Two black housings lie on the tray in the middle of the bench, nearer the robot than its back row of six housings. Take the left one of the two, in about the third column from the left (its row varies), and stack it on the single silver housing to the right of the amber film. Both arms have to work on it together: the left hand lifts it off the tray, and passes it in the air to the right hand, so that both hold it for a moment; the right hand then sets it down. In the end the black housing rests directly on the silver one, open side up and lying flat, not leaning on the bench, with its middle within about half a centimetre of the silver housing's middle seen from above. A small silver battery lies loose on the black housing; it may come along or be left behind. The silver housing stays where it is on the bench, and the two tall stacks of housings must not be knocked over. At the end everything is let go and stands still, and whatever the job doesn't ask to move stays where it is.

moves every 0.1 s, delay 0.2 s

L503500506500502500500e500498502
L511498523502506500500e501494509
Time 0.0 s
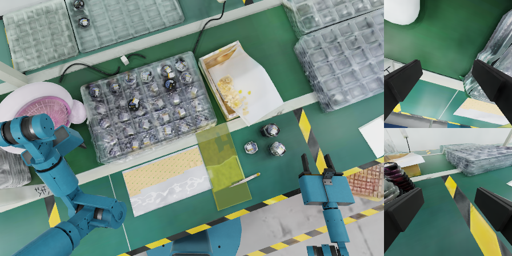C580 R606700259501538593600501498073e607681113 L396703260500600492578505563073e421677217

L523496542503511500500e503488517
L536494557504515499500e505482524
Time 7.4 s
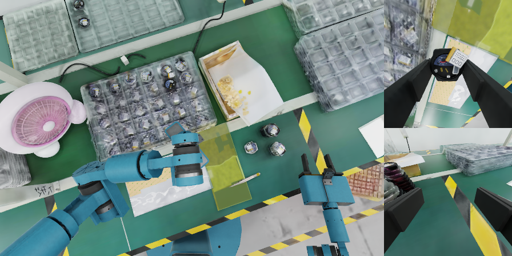C580 R606700259501538593600501498073e607681113 L496694262500600500563500423044e434653240

hold
R496499498501499500500e499498497
R485498494503497499500e497494489
R470497486505494498500e494488481
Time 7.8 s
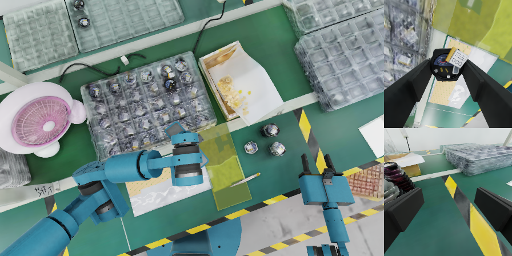C580 R606699259501537593600501498073e607680113 L496694262500600500563500423044e434653240

R454497478506490498500e492482474
R441498471506486499500e491479471
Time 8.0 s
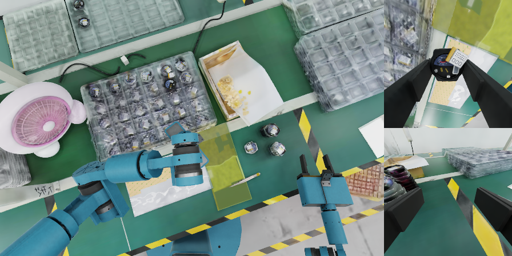C580 R602698258499534594600500501073e607679110 L496694262500600500563500423044e434653240

R433499466505484501500e490477471
R433500463503484502500e491478474
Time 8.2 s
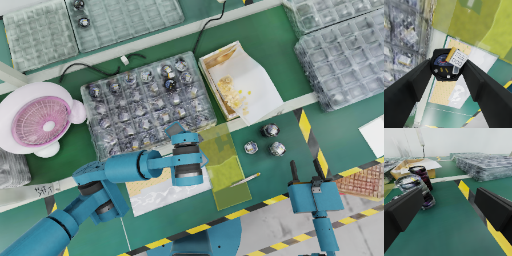C580 R595697254494530595600499507073e605676106 L496694262500600500563500423044e434653240

R443500467501486501500e493481480
R465501478500491501500e496488488
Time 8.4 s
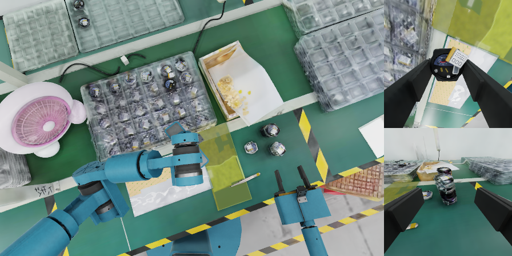C580 R577696245479525595598499522073e603670099 L496694262500600500563500423044e434653240

R487501491500496501500e499495495
R498501498
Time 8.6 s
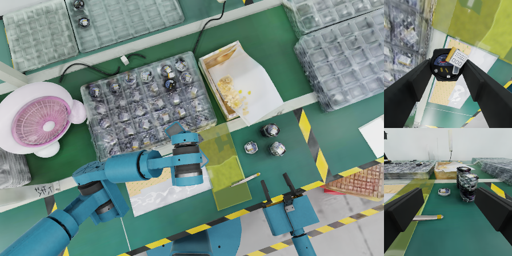C580 R566696239470524592595499531073e602667095 L496694262500600500563500423044e434653240

hold
hold
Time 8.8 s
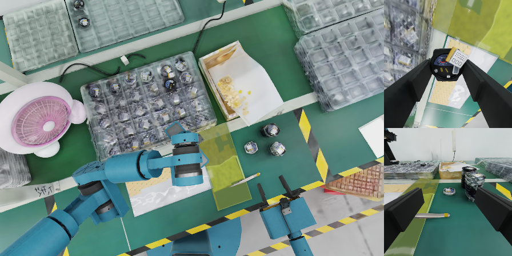C580 R564696238468524592595500533073e601666094 L496694262500600500563500423044e434653240

hold
R493499503500500501500e499504504
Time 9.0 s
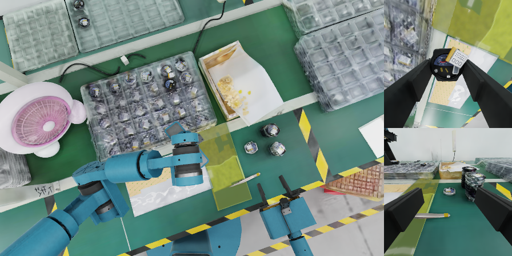C580 R564696238468524592595500533073e601666094 L496694262500600500563500423044e434653240

R476498513501497504500e502515517
R454495524502493506500e507529535
R435491531502491507500e509538551
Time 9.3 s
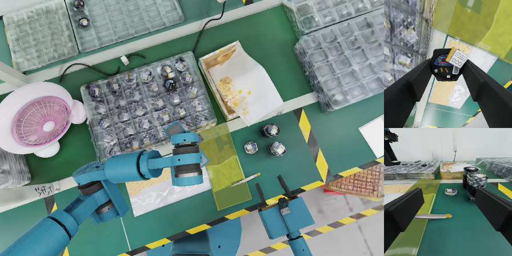C580 R561696239467523591594502534073e602668096 L496694262500600500563500423044e434653240

R421488532502489507500e510541565
R418487530504487504500e511540577
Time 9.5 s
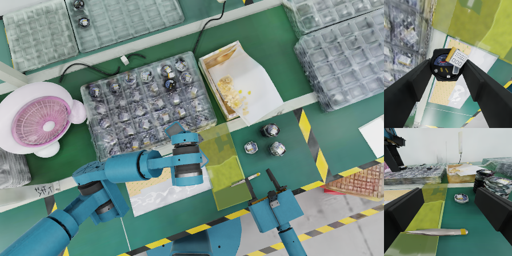C580 R550695244461520590592506539073e603674105 L496694262500600500563500423044e434653240

R420487525505487502500e511533583
R429490520505488499500e510525584
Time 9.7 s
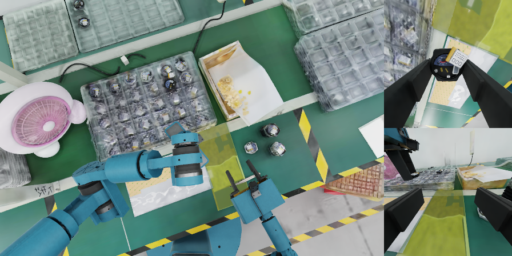C580 R537693249455518587589510544073e604681115 L496694262500600500563500423044e434653240

R442495516505490496500e509516578
R456499513505492495500e507508568
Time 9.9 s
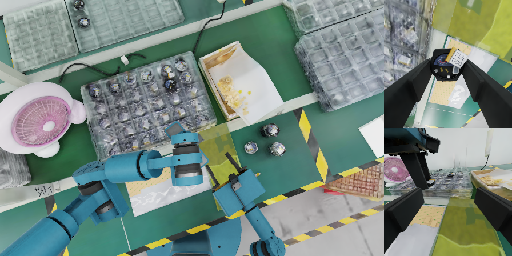C580 R516690255445514582583510555073e607689136 L496694262500600500563500423044e434653240

R470500510504494495500e506503552
R484500506503497496500e503500532
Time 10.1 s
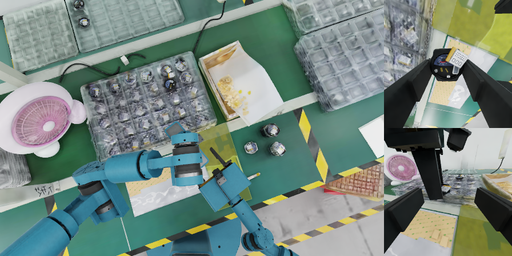C580 R505690258440513578580506560073e609692151 L496694262500600500563500423044e434653240

R494500502e502500512
hold
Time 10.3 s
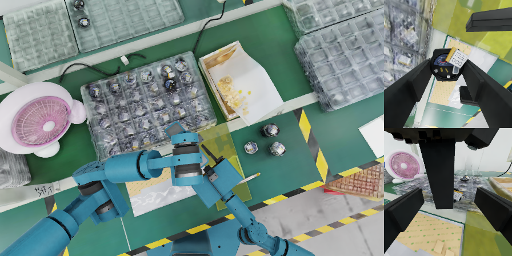C580 R500690260437513577578502563073e610693160 L496694262500600500563500423044e434653240

hold
hold
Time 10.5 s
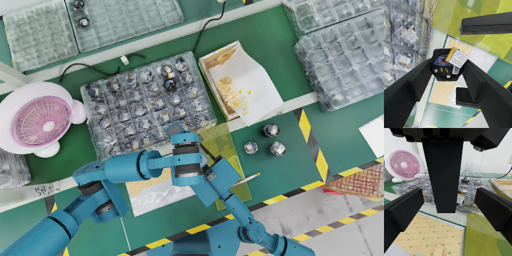C580 R498690260437513576577500564073e610692163 L496694262500600500563500423044e434653240

hold
R499500502500500500491
R498500502500500500491
R497500502
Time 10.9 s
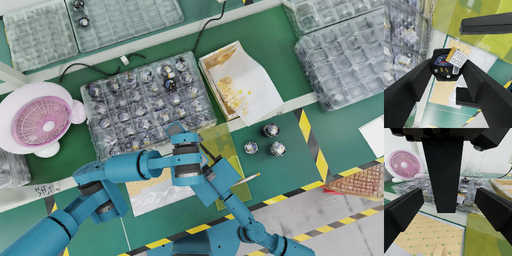C580 R498690260437513576577500564070e610692163 L496694262500600500563500423044e434653240

R497501502
R498500502
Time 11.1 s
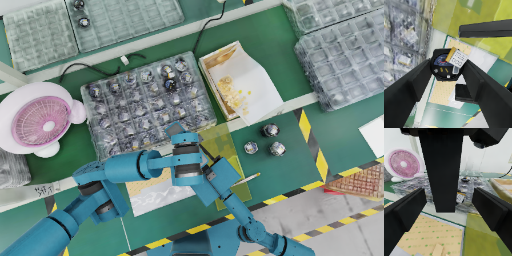C580 R498690261437514577577500564065e610692164 L496694262500600500563500423044e434653240

R498500502
R498500502
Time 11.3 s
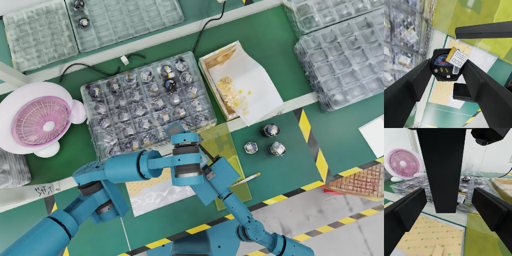C580 R498691261437514577577500563065e609693164 L496694262500600500563500423044e434653240

R498500502
R498500502
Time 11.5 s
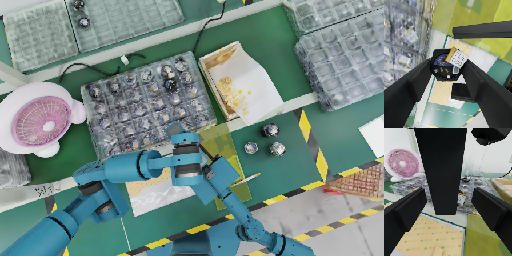C580 R498691262437514577577500563065e609693164 L496694262500600500563500423044e434653240

R498500502
R499500502
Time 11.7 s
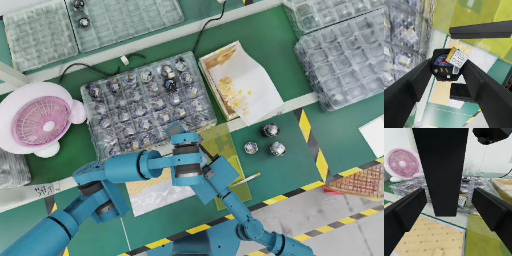C580 R497691262437514577577500563065e609693165 L496694262500600500563500423044e434653240

R499500502
R498500502
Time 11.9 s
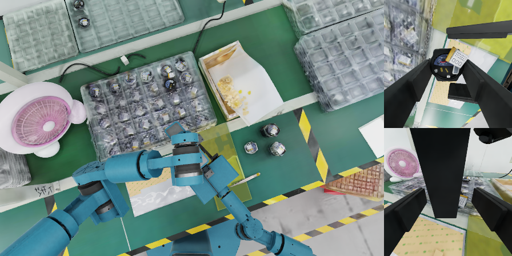C580 R497691263437514577577499563065e608693165 L496694262500600500563500423044e434653240

R498500502
R498500502
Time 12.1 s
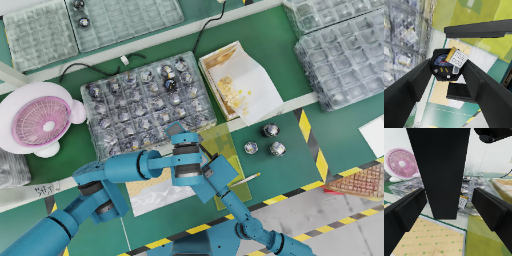C580 R497691263437514577577499563065e608693166 L496694262500600500563500423044e434653240

hold
hold
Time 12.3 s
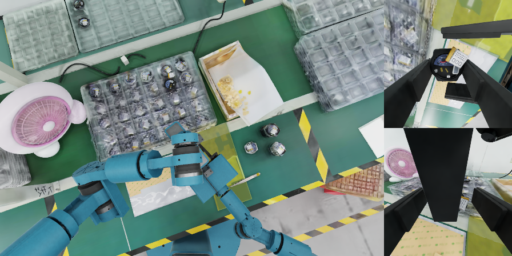C580 R496691263437514577577499563065e608693166 L496694262500600500563500423044e434653240

hold
hold
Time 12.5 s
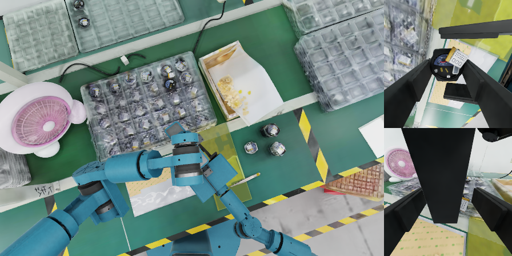C580 R496691264437514577577499563065e607693166 L496694262500600500563500423044e434653240

hold
R500500500500500500473
R500500500500500500473
R500500500500500500485
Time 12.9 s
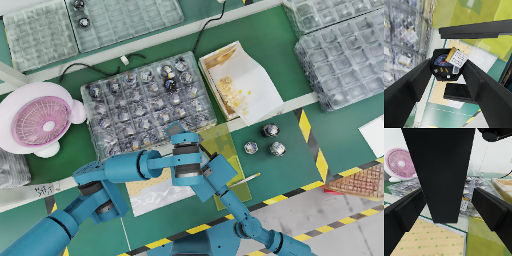C580 R496691264437514577577499563059e607693166 L496694262500600500563500423044e434653240

R500500500500500500492
R500500500500500500492
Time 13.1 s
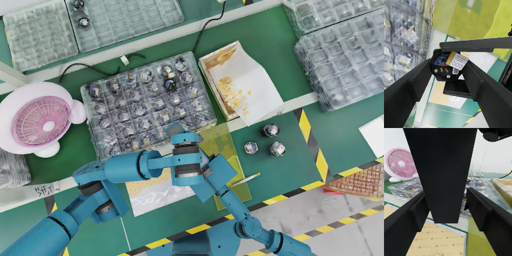C580 R496691263437514577577500563046e607693166 L496694262500600500563500423044e434653240

R500500500500500500492
hold
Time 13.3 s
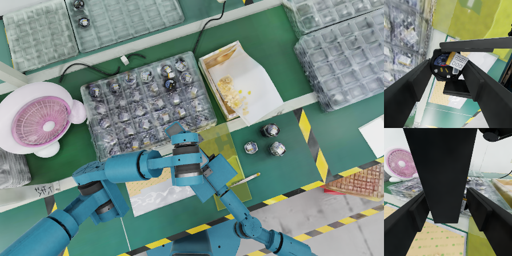C580 R496691263437514577577500563046e607693166 L496694262500600500563500423044e434653240

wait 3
L500500500500500500516
L500500500500500500516
L500500500499500500509
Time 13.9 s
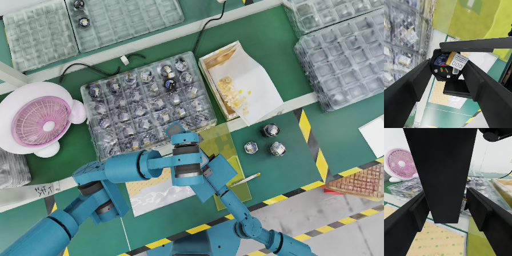C580 R496691263437514577577500563046e607693166 L496694262500600500563500423047e434653240

hold
hold
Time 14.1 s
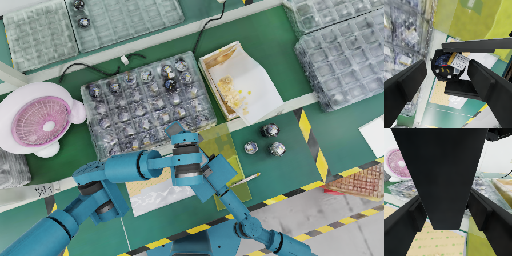C580 R496691263437514577577500563046e607693166 L496694263500600500563500423059e434653240

hold
L500489500
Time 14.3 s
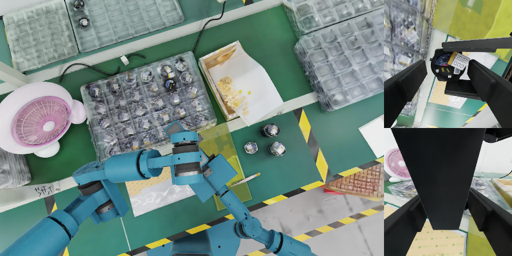C580 R496691263437514577577500563046e607693166 L496694263500600500563500423059e434653240

L500478500
L497466501
L494458501
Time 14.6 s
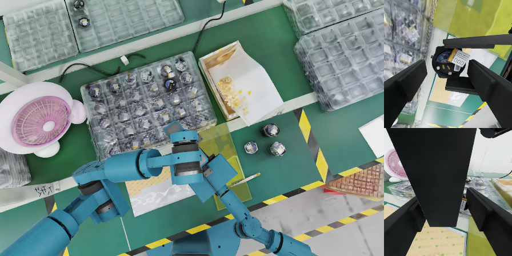C580 R496691263437514577577500563046e607693166 L495691262499600499563500423059e435652241

L486456502
L478458503
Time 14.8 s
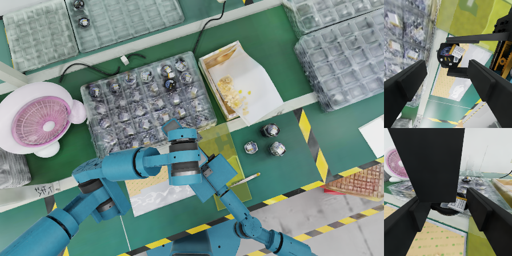C580 R496691263437514577577500563046e607693166 L494684262499600499563500423059e436648242

L487476502e489484514
L498493501e491490509
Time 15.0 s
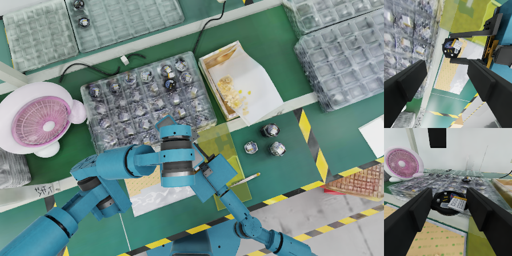C580 R496691263437514577577500563046e607693166 L491674262499600499563500422059e436645245

L498499502
hold
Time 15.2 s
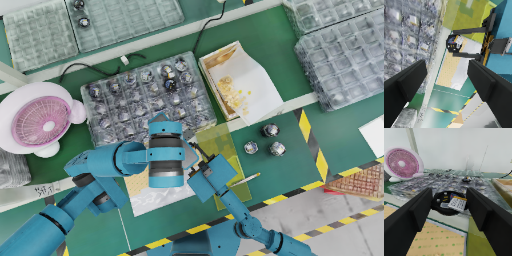C580 R496691263437514577577500563046e607693166 L489670262500600499563499423059e434642247

hold
hold
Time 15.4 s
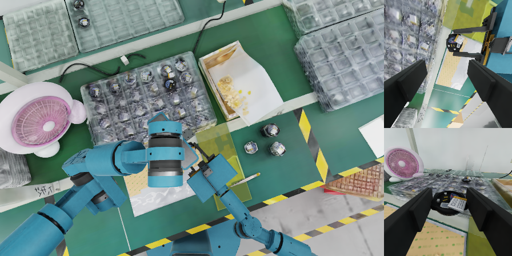C580 R496691263437514577577500563046e607693166 L489670263500600499563499422059e434642247

R508504502499502500490e503500496
R530514508498508500490e508499487
R557526513497516500490e515498476
R578533512497522499490e520496468
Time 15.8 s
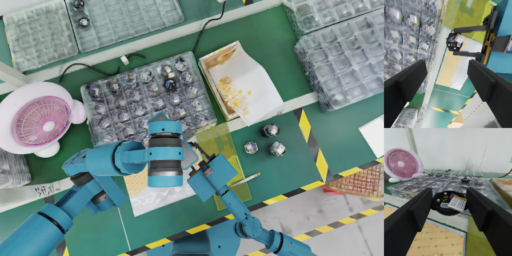C580 R498692264439514578579501561046e608693165 L489670263500600499563499422059e434641247

R589532506498523498490e523494464
R590526499500522499490e524492463
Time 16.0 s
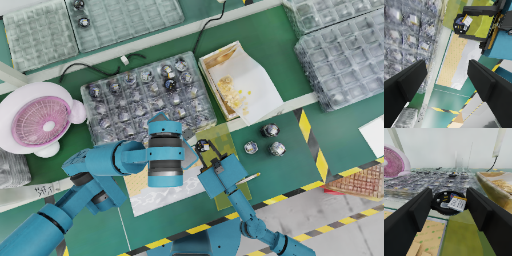C580 R512697268451516586587502549046e611692159 L489670263500600499563499422059e434641247

R582519493502519499490e521491466
R564512491503514499490e517491473
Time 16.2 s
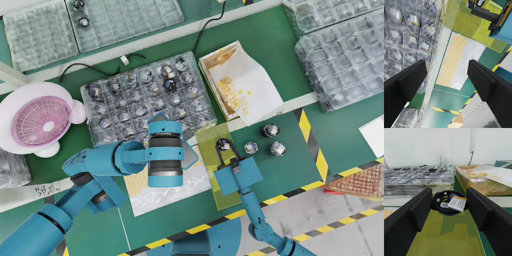C580 R532703269467517593594502534046e616691152 L489670263500600499563499422059e434641247

R539506493503508499490e511494484
R514503496501503499490e504498494
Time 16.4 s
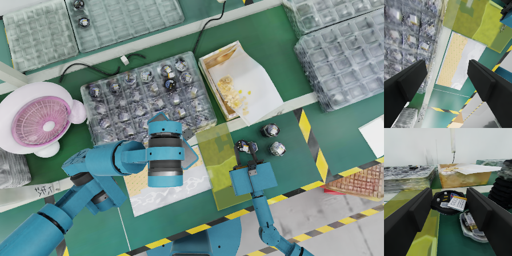C580 R548707268479515597598501521046e620689146 L489670263500600499563499422059e434641247

R502501499
hold
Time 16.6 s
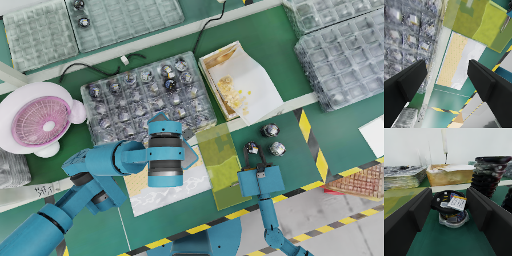C580 R554708267484513598599500516046e622688143 L489670263500600499563499422059e434641247

hold
hold
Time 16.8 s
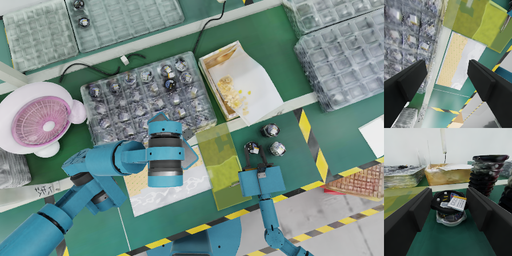C580 R555708266484514598599500516046e622688142 L489670263500600499563499422059e434641247

R500501500
R500502500
R500503501
R500502501
R500502501
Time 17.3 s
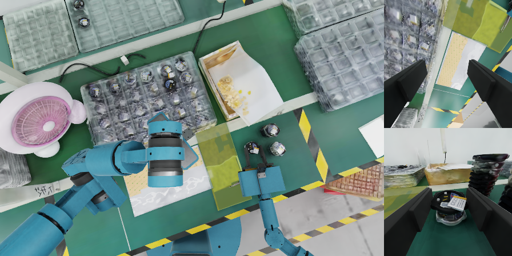C580 R555709266484514598599500516046e622688143 L489670263500600499563499422059e434641247

R500502501
R500502501
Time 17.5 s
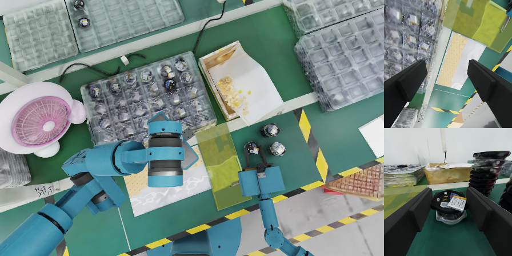C580 R555709266484514598599500516046e622688143 L489670263500600499563499422059e434641247

R500502500
R500503500
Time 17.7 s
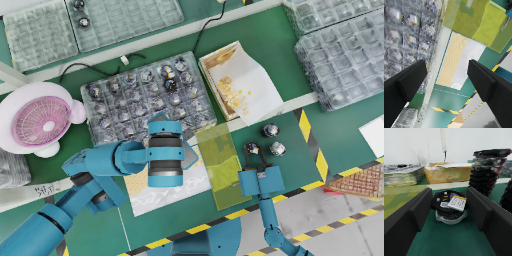C580 R555710267484514598599500516046e622688143 L489670263500600499563499422059e434641247

R500503501
R500502501
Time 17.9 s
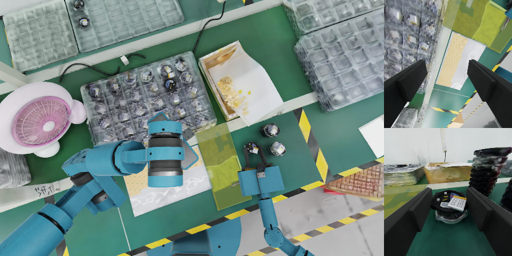C580 R555710267484514598599500516046e622688143 L489670263500600499563499422059e434641247

R500502501
R500502501
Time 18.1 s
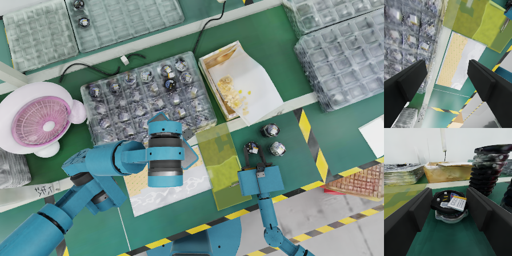C580 R555711267484514598599500516046e622688143 L489670263500600499563499422059e434641247

R500502501
R500502500
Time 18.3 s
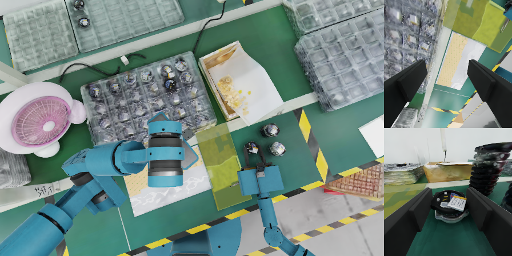C580 R555711267484514598599500516046e622688144 L489670263500600499563499422059e434641247

R500502500
R500503501
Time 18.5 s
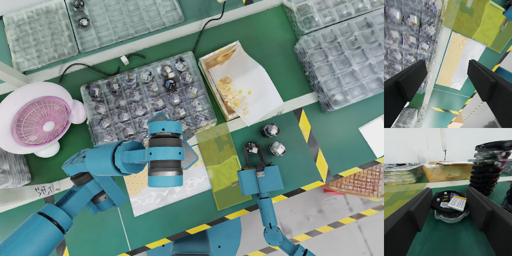C580 R555711267484514598599500516046e622688144 L489670263500600499563499422059e434641247

R500503500
R500502500
